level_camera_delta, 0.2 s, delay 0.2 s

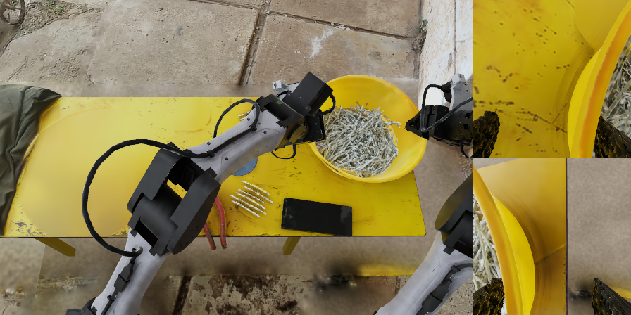R 414 793 440, -35 85 40, 92 39 -3, 61. L 150 808 439, 30 87 39, 94 -34 3, 66. Camera 854, 0 91 42, 100 0 0

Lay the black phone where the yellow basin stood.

R516431461501498490501 L487438475507526498501
